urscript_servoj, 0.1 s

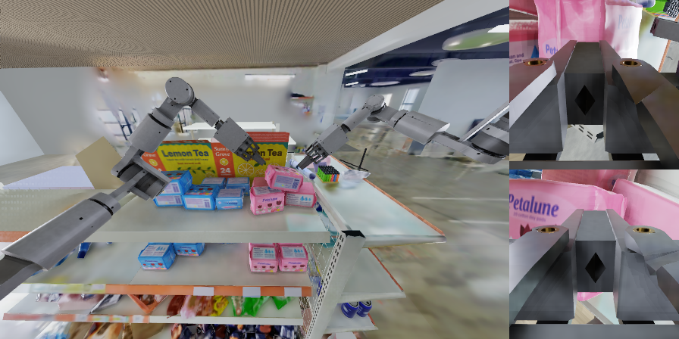R joints 13 46 13 -49 130 89 18, 684 -204 527, -2 68 -73, 21 -71 -67, 0. L joints -9 81 -53 -63 -82 89 -88, 641 -16 567, 11 -70 -70, 22 -67 71, 0. Torso joints 150. Base. Camera 96 -1 791, 90 2 -43, 1 -100 -1
servoj([0.2223, 0.7953, 0.2223, -0.8482, 2.2628, 1.5511, 0.3211]) # right
rq_move(255) # right
servoj([-0.1607, 1.4101, -0.9251, -1.1002, -1.4295, 1.5574, -1.5368]) # left
rq_move(255) # left
set_torso([0.150])
set_base([0.000, 0.000, 0.0000])

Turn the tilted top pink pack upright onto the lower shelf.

servoj([0.2085, 0.7941, 0.2178, -0.8603, 2.2576, 1.5367, 0.3237]) # right
servoj([-0.1422, 1.4093, -0.9251, -1.0840, -1.4271, 1.5472, -1.4959]) # left
set_base([0.000, 0.000, 0.0002])
